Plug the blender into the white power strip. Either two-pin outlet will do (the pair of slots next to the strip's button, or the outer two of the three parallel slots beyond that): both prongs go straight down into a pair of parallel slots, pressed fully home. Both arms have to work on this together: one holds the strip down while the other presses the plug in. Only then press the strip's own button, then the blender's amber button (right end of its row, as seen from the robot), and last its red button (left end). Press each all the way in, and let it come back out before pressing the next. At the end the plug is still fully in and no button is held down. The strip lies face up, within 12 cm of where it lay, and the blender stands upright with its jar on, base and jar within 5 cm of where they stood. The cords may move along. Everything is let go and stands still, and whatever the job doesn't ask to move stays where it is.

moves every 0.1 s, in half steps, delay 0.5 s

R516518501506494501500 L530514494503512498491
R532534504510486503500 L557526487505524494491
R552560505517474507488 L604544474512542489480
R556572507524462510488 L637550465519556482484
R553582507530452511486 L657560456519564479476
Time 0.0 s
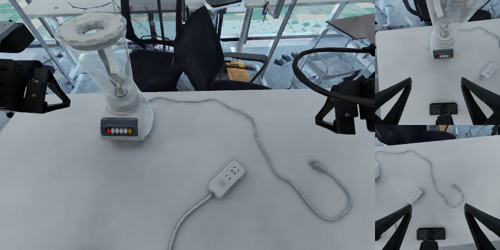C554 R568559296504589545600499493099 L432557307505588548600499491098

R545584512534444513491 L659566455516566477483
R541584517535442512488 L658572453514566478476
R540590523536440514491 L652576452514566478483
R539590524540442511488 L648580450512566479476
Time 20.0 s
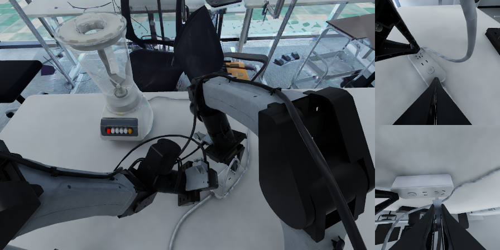C554 R533619299539585465573494568013 L518624287586551505504502400000

L491526494494494509500
L491524494494494509500
L491524494494494509500
L491526494494494509500
L491526494494494509500
L491526494494494509500
L491526494494494509500
L491524494494494509500
L491526494494494509500
L491524494494494509500
R502500499 L491524494494494509500
R503502498 L491524494494494509500
R503502498 L491526494494494509500
R502502496 L491526494494494509500
R502502496 L491526494494494509500
R503502498 L491526494494494509500
R502502496 L491526494494494509500
R502502496 L491526494494494509500
R502502496 L491526494494494509500
R502500496 L491526494494494509500
L491524494494494509500
L491526494494494509500
L491526494494494509500
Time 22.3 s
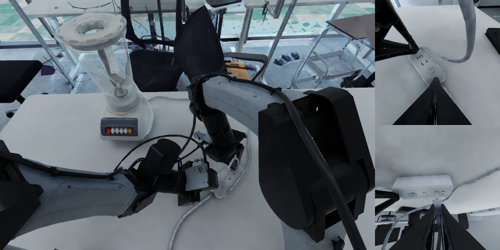C554 R533619299539585465573494568013 L518624287586551505504502400000

L491524494494494509500
L491526494494494509500
R501502502498500501490 L491526494494494509500
R503506500497500500490 L491524494494494509500
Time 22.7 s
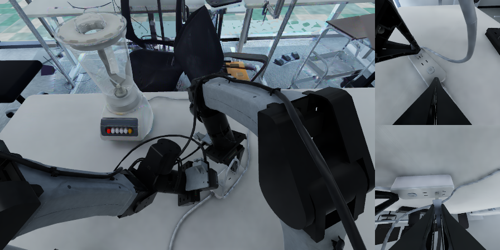C554 R533619299539585465573495568013 L518624287586551505504502400000

R504512499494500499490 L491526494494494509500
R504516499493500497490 L491524494494494509500
R505518497493502497490 L491526494494494509500
R505520497492502496490 L491526494494494509500
R505520497493502497490 L491526494494494509500
R503518498493500497490 L491526494494494509500
R503516498493500497490 L491526494494494509500
R503514498493500497490 L491526494494494509500
R503514498493502497490 L491526494494494509500
R504510499 L491526494494494509500
R502506499 L491526494494494509500
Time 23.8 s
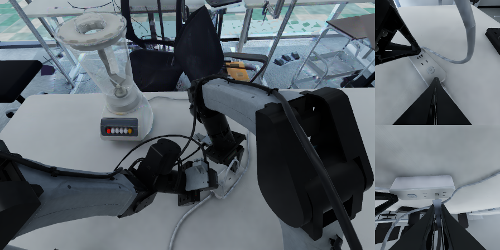C554 R533620299539585464573495568013 L518624287586551505504502400000

R499504498 L491526494494494509500
L491526494494494509500
L491526494494494509500
L491526494494494509500
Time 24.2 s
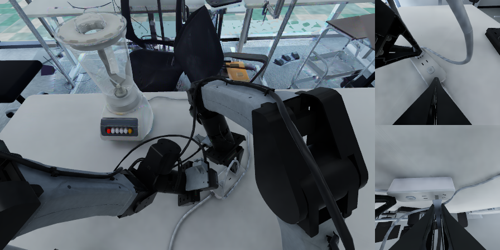C554 R533621299541584463573495568013 L518624287586551505504502400000

L491526494494494509500
L491526494494494509500
R499518498503502500490 L483548490492492513500
R499534498506504498490 L474572484489490515500
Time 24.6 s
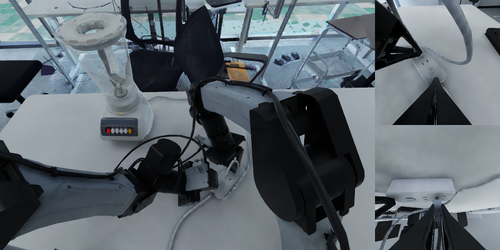C554 R533621299541583462573495569013 L518624287586551505504502400000

R499554496506504498490 L474574484489490515500
R501574494 L472574485488488518500
R502594496 L472570485487488519500
R504616495 L470570485486488522500
R502610496 L470570485484488523500
R500500500500500500490 L500500500500500500500
R500500500500500500490
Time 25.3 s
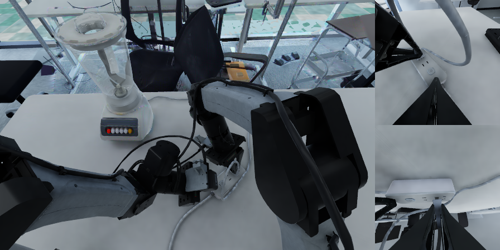C554 R533622298540584464573494568013 L518624287587548505503505400000

R498508504 L497512495
R498508504 L495512496
R498508504503500500514 L492490496
R498508504503500500507 L489468495
